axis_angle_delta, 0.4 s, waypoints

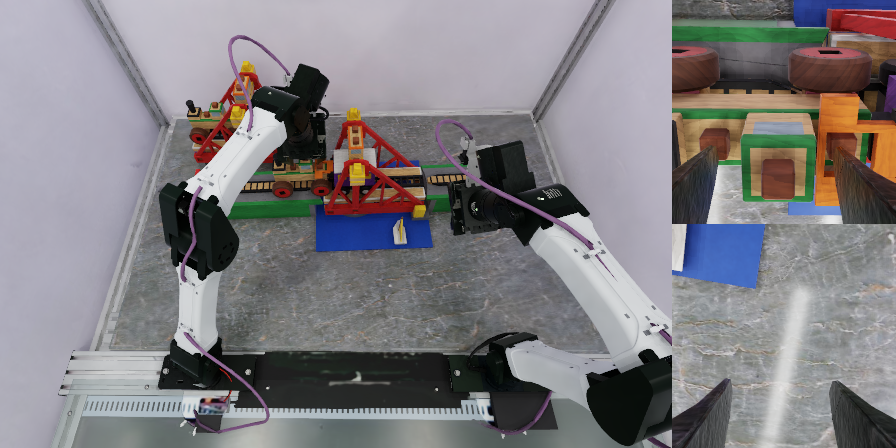R 270 -234 182, 56 10 -82, 17 -98 0, 47. L 447 105 171, 49 2 -87, 4 -100 0, 55. Camera -110 4 850, 49 3 -87, 1 -100 -3

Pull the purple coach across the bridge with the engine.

right position: 0.0 0.0 0.0; rotation: 0.08 -0.99 -0.14 0.1; gripper: 4.7
left position: -0.3 -0.1 0.1; rotation: 0.44 0.05 -0.90 0.5; gripper: 5.6
